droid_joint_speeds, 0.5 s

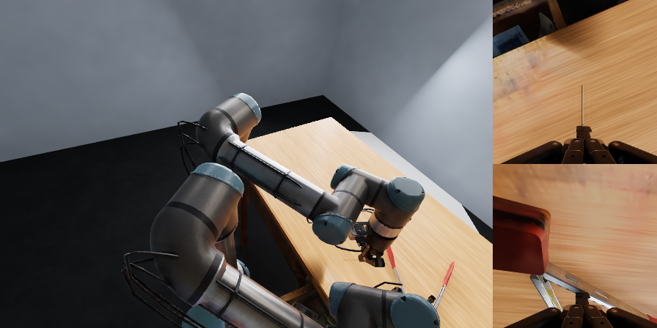R joints 54 -92 120 -140 -62 -48, 567 -317 33, 55 18 -82, -31 95 0, 0. L joints 40 -72 79 -97 -90 -37, 501 -160 58, 0 0 -100, 21 98 0, 1. Camera 68 -449 804, 16 71 -68, 97 -22 0

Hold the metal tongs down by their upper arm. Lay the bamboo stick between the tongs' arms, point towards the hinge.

[0.00, 0.00, 0.00, 0.00, 0.00, 0.00, 1.00, 0.10, 0.33, -0.50, 0.17, 0.00, 1.61, 1.00]
